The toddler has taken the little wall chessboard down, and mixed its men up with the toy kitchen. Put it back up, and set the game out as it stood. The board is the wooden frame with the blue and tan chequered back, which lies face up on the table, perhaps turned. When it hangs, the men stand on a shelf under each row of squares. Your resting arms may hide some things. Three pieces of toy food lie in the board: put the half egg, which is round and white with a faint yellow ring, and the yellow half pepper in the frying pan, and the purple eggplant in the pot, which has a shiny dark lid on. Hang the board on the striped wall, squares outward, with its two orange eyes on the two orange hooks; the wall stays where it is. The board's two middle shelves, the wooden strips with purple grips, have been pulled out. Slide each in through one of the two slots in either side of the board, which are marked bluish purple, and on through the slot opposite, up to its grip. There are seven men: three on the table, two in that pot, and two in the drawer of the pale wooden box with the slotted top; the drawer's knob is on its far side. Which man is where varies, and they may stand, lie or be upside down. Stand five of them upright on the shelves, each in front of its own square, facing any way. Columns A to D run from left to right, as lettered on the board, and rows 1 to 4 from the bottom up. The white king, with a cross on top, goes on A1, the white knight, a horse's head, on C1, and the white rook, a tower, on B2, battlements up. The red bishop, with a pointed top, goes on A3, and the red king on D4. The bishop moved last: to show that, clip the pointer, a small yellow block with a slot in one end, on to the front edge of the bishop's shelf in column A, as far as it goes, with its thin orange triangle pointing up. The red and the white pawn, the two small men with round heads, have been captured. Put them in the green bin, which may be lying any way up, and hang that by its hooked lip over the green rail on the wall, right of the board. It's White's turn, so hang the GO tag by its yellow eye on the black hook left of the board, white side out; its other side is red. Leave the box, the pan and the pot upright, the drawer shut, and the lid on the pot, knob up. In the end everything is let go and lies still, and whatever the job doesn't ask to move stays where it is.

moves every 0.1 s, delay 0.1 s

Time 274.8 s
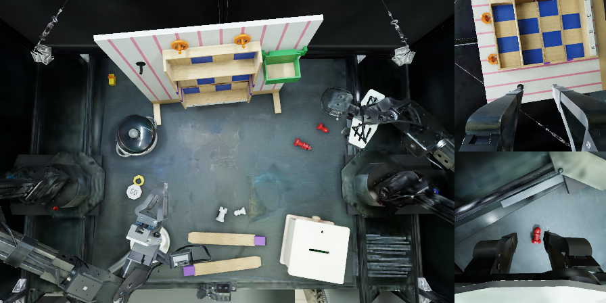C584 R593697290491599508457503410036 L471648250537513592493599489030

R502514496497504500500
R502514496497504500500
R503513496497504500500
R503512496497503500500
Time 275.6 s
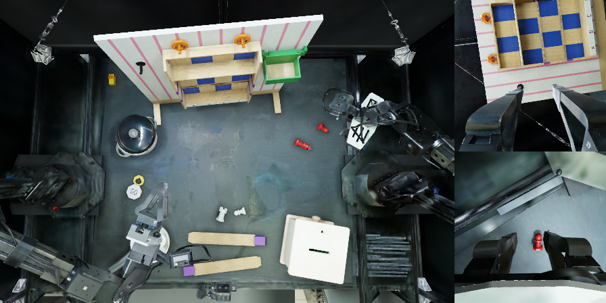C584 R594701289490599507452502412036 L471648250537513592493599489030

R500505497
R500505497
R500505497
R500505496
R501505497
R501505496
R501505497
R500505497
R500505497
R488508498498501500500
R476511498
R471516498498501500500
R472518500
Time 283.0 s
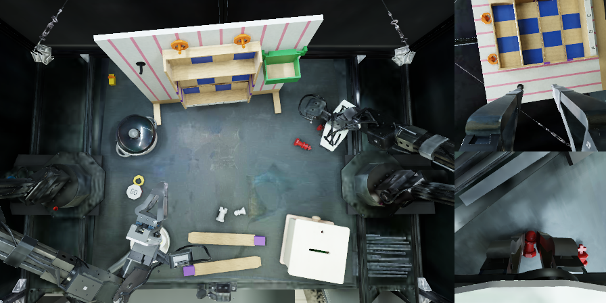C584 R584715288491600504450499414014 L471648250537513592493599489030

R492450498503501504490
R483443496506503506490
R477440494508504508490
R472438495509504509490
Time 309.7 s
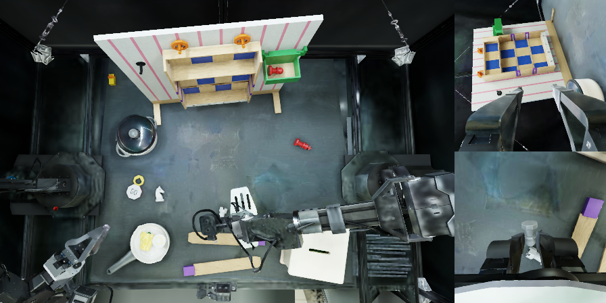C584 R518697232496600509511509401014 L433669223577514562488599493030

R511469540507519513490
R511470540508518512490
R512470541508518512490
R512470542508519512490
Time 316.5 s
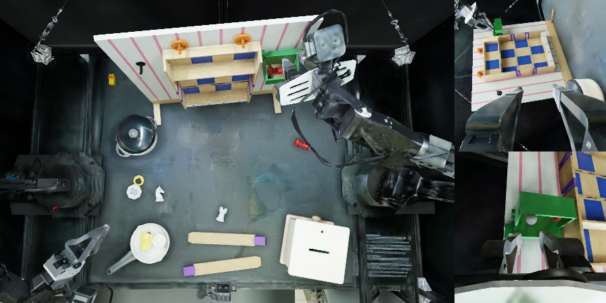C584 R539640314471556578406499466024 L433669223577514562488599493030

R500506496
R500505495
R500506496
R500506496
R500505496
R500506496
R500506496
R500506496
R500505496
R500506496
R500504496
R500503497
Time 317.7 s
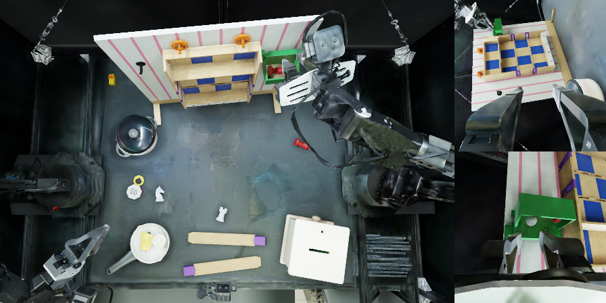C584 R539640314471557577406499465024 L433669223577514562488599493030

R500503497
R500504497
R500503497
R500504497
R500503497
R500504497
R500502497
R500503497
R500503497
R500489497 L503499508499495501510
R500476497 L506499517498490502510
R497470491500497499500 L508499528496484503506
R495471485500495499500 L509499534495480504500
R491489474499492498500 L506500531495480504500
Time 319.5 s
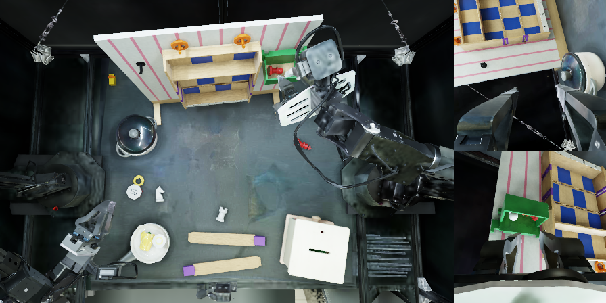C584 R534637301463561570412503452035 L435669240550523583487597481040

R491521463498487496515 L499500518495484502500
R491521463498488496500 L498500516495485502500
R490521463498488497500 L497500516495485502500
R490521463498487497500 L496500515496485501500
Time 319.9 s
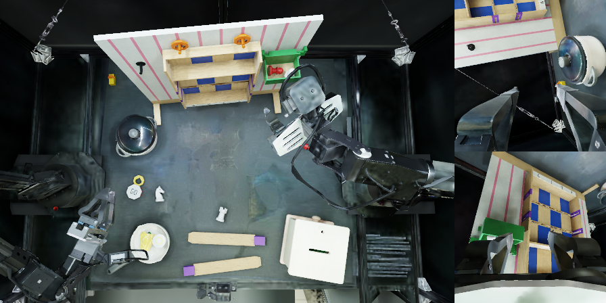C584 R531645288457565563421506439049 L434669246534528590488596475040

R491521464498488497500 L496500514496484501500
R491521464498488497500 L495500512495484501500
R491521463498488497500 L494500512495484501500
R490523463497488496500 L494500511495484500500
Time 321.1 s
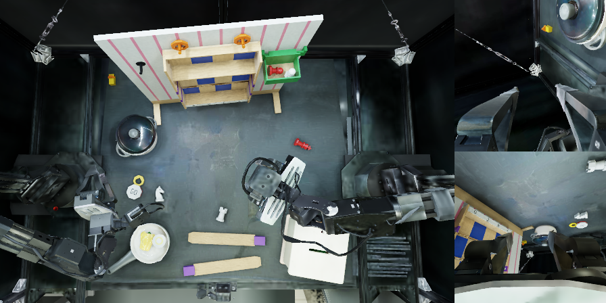C584 R519667251444575535454508411049 L424670258482539590504592461040

R491526464498488496500 L492500502496484500500
R491525463498488496500 L492500501497484499500
R491525463498487495500 L492500500497484499500
R491524462498487495500 L492500499497484499500
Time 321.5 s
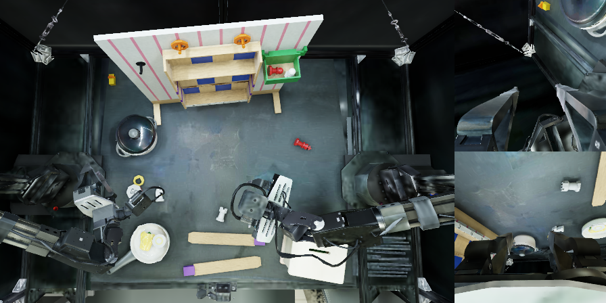C584 R516676238443578526468508406049 L421671258465542584511591459040

R489522462497488496500 L492500498497484499500
R488519462497488497500 L492500498497484499500
R488519461497487498500 L493500496497484499500
R488518462497487498500 L493500496497483499500
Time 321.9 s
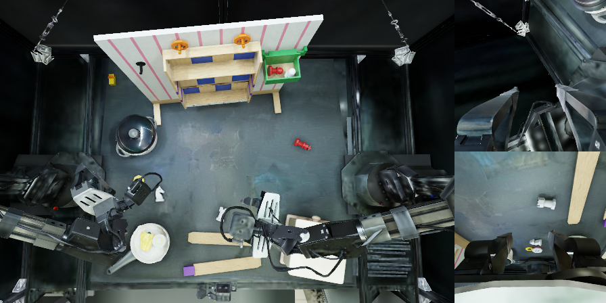C584 R513685226445582515482506402049 L417671258451544575518590460040

R488518461497487498500 L493499495497483499500
R488518461497488497500 L494499494497484498500
R488518461497488497500 L495500493497484499500
R488516461497488497500 L495500493497484499500
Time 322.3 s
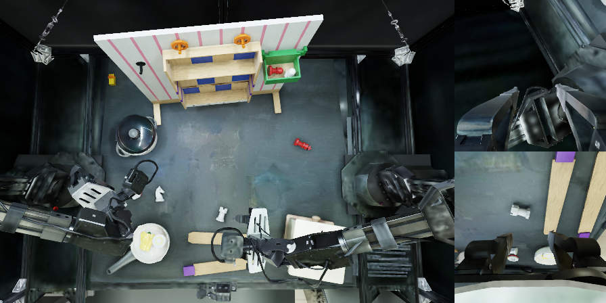C584 R509693213447585505497504400049 L414671256438546563526589462040

R489516462497488498500 L494500491497481499500
R488515462496489498500 L494499489497478499500
R492509474497493499500 L494499486496477499500
R496501485498497500500 L495499485496476499500
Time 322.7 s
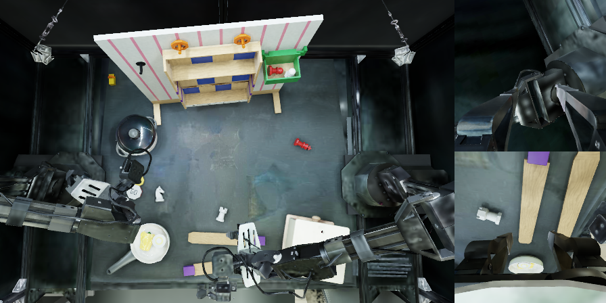C584 R506700202451587497510502400049 L411671253425547545535588466040

R497496494 L497499484497476499500
R498494497 L498498483497476499500
R499495497 L500498482497476499500
R499495497 L501498482496476499500
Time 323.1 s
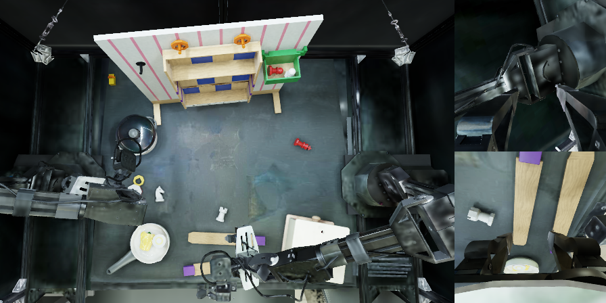C584 R506701202451587496510501400049 L409671247415548522543587476040

R498494497 L503498482497476499500
R499495497 L505498481497476499500
R499495497 L507498481497476499500
R499495497 L509497481496477500500
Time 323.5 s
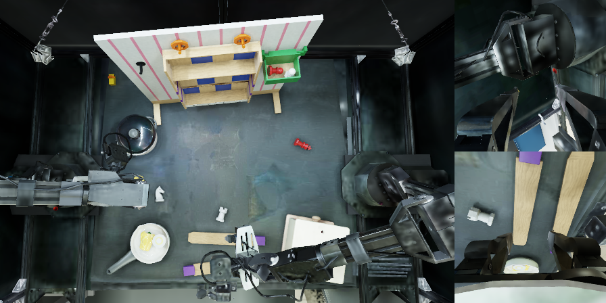C584 R506701202451587496510501400049 L409670241413549496549586487040

R499495496 L510497481496476500500
R498494497 L512497482497476499500
R498495497 L514498482497476499500
R498494497 L515497483497476499500
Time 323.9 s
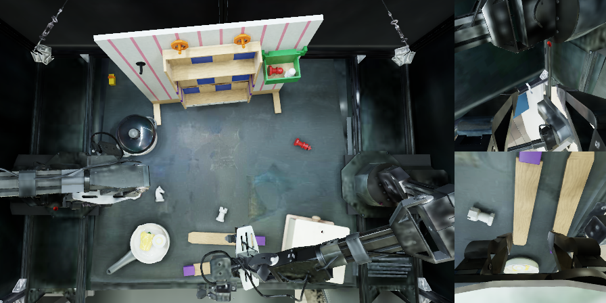C584 R506701202451587496510501400049 L412670235417547471550587498040

R499495497 L516497484497476499500
R499494496 L517497485496476500500
R498493496 L518497486496476500500
R498493496 L519496487496476500500
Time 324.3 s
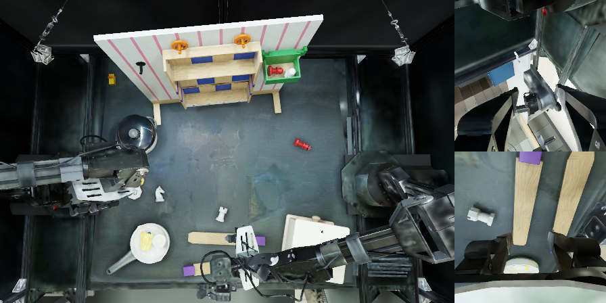C584 R506701202451587496510501400049 L417669230428546448548587510040

R499494496 L519496489496476500500
R498495497 L520496490496476500500
R499494497 L522496492496476501500
R499495497 L523496494496476500500
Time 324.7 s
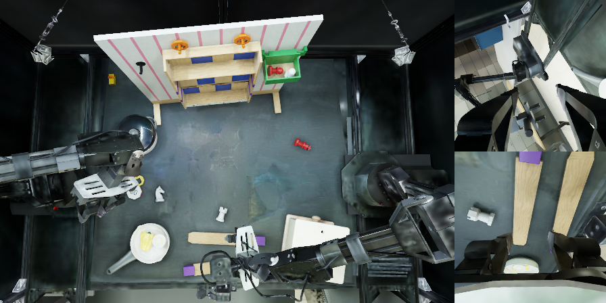C584 R506701202451587496510501400049 L424668227445544429543588520040

R499495497 L523496496496476501500
R499494497 L524496497496475501500
R499494497 L525496500496475500500
R499494497 L525495502495475500500
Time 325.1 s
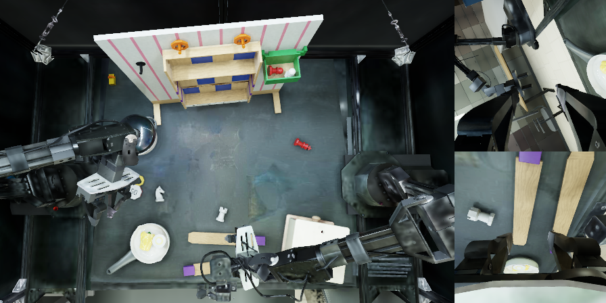C584 R506701202451587496510501400049 L431668226466540415535589528040

R499495497 L525495504495476500500
R499494497 L525495506495476500500
R499495497 L525496509495476501500
R499495497 L526496512495475501500
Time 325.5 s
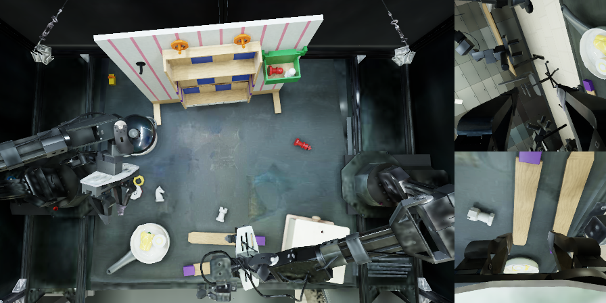C584 R506701202451587496510501401049 L439667228490536407526591533040

R498494498 L525495514494475500500
R499495498 L524495516494475500500
R500496499 L522495519494475500500
R500497499 L522495521494475500500
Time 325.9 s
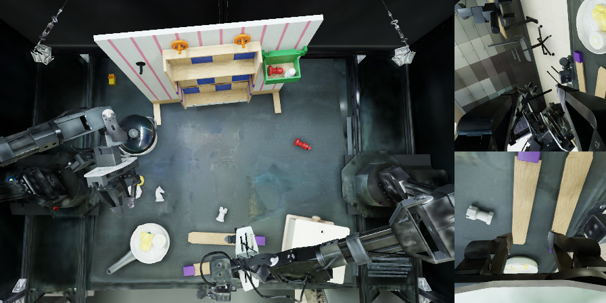C584 R505700201451587496510501401049 L446666233516531406515593533040

R500496499 L521495524494476500500
R499497499 L520496526494476500500
R500497500 L517496528493476499500
R500497499 L516495531493475499500
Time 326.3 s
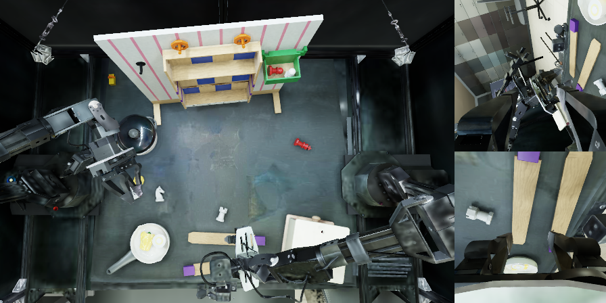C584 R505700201451587496510501401049 L452665241540526412506595531040

R500497500 L513496533493475499500
R500497499 L511496535493475499500
R499496499 L509496537493475498500
R500497500 L507496538493476498500
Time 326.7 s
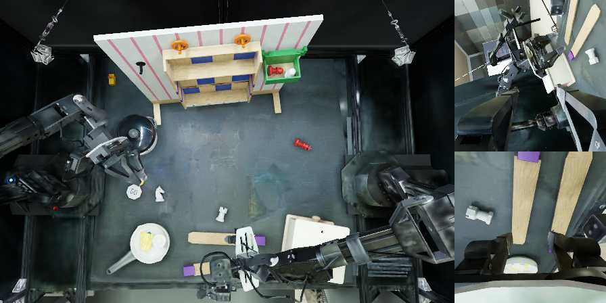C584 R505700201451587496510501401049 L455665252563520425499597525040

R500497500 L503497540493476498500
R500497500 L501497541492475498500
R500497500 L497498543492475497500
R500497500 L494498543492475497500
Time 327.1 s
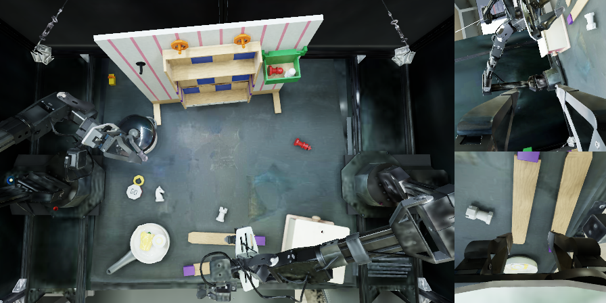C584 R505700201450587496510501401049 L455664264582513444495599516040

R500497500 L490499545493476496500
R500497500 L488499543493477496500
R500497500 L492499531495484497500
R500497500 L491500526496486497500
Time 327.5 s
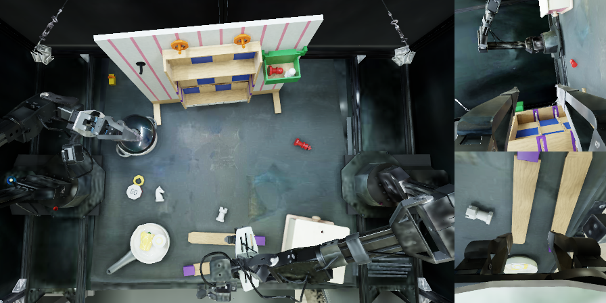C584 R505700201450587496510501401049 L451664277593508465495600509040

R500497500 L490501524496487497500
L489501525496487497500
L490500521496489497500
R500498499 L493500516498492497500
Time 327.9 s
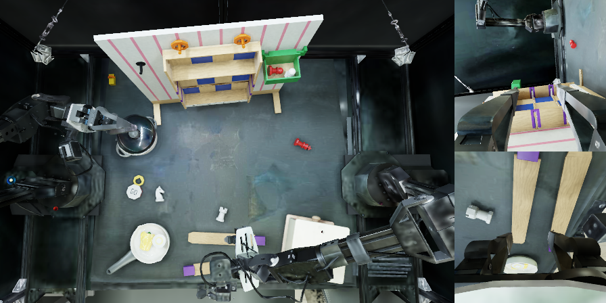C584 R505700201450587495510501401049 L447665283597505476496600504040

L494500513498493498500
L495500513498494498500
L495500513498494498500
L495500512498494498500
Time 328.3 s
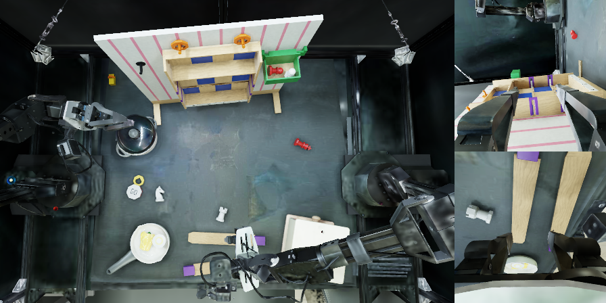C584 R505700201450587495510501401049 L446665286598503481497600503040

L495499511498494498500
L495500511498494498500
L496500511498495498500
L497499509499496498500
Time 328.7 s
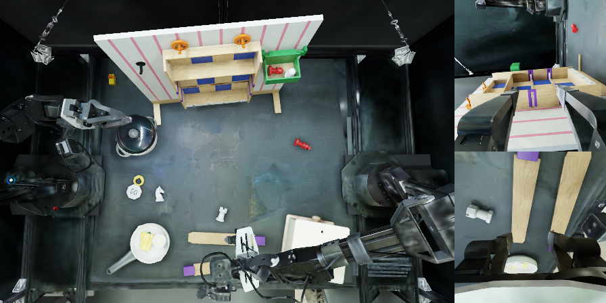C584 R505699201450587495510501401049 L444666288599502485498600501040

L498499507500496498500
L499499505500497499500
L499499505
L499499505
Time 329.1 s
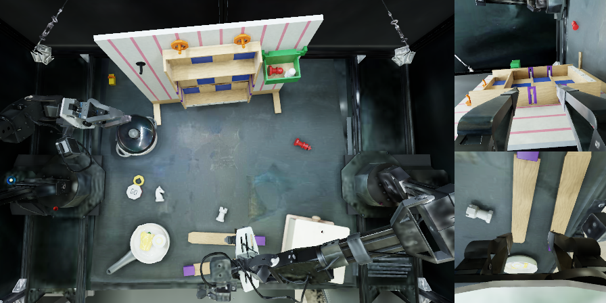C584 R505699201450587495510501401049 L444666289599502486498600502040

L499499505
L499499505
L499499505
L499499505
L500499504
L500499502
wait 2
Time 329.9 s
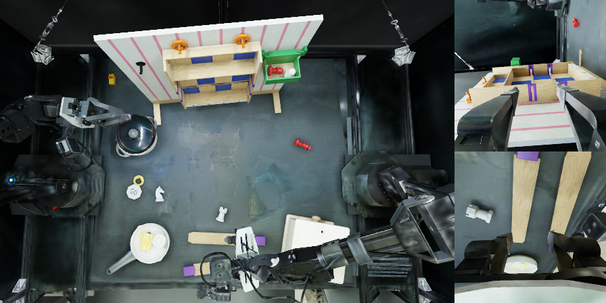C584 R505699201450587495510501401049 L444665290599502487499600502040

hold
R494503489
R487505479
R484512470
R483517467
R484520469
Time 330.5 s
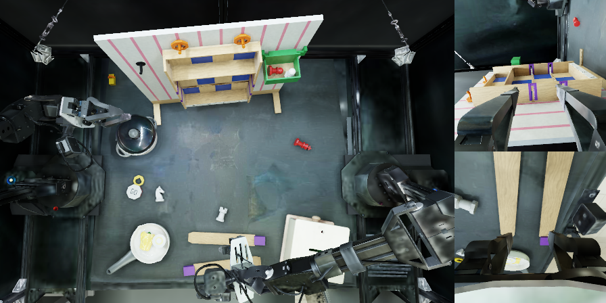C584 R500699191449586494511500401049 L444665290599501488499600501040

R485521473
R490517484
R495520493
R497524498
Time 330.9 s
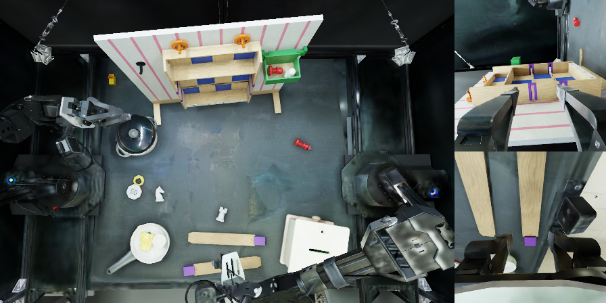C584 R496704184449586494512500401049 L444665290599501488499600501040

R498521499
R500520501
R500519500
R502521501
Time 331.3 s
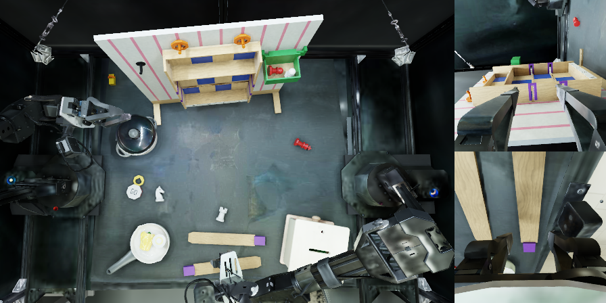C584 R495708183449586494511500401049 L444665290599501488499600501040

R503518501
R504517503
R504519503
R504520503
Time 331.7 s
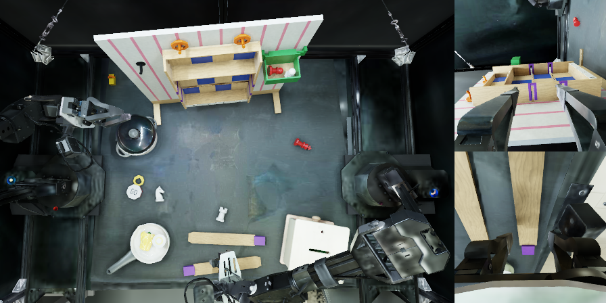C584 R494710183448585494511500401049 L444665290599501488499600501040

R505521504
R505520504
R506517503
R506515504
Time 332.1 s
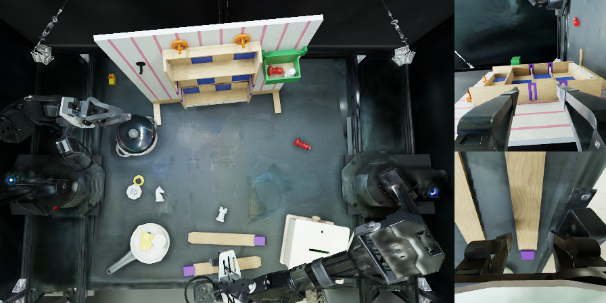C584 R494713183448585494511500401049 L444665290599501488499600501040

R505513504
R505513504
R505512504
R505512504
R505512504
